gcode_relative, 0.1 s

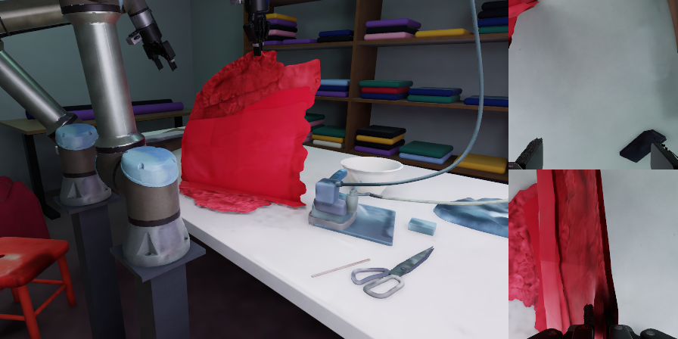R 478 -91 469, 16 9 -98, 95 23 18, 10. L 378 300 414, 47 3 -88, -4 100 1, 88. Camera -328 -879 411, 68 68 -29, 71 -71 0

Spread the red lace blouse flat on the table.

T1 G91 G1 X4.2 Y1.1 Z-1.0 A0.3 B-0.2 C-0.4 S0.3
